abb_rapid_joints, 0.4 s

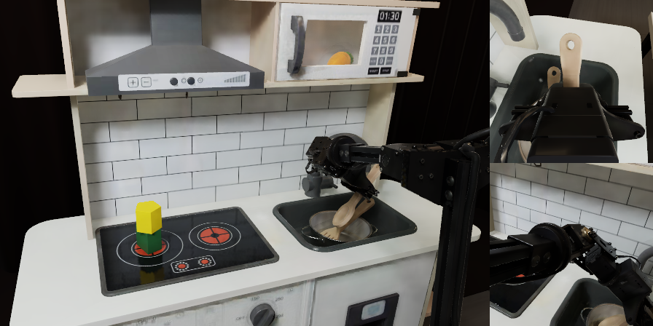R joints -8 8 10 -55 66 94, 339 -166 67, 12 -77 -62, -99 -16 0, 17. Camera -199 332 394, 84 -39 -37, -41 -91 4
MoveAbsJ [-7.7,8.1,9.6,-54.6,66.1,94.3], vmax, fine, tool0;
g_MoveTo 16.7;

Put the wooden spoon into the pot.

MoveAbsJ [-10.2,14.0,15.5,-58.5,58.4,103.7], vmax, fine, tool0;
g_MoveTo 0.0;
